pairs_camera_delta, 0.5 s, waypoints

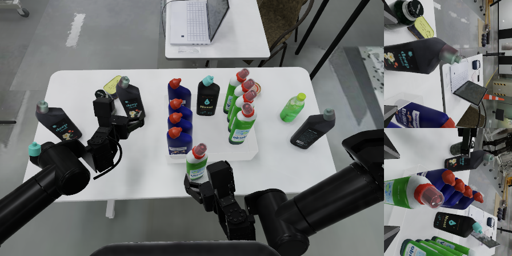R 33 119 664, -29 -45 84, 94 -29 17, 93. L -221 -59 785, 10 -58 81, 99 12 -4, 105. Camera 851, 2 -47 -88

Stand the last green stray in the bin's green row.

R: position x=+0 y=+0 z=+0 rotation rx=+0.1 ry=+0.0 rz=+0.0 grip=+1 | L: position x=-14 y=-23 z=+14 rotation rx=+1.0 ry=-0.7 rz=-1.1 grip=-1
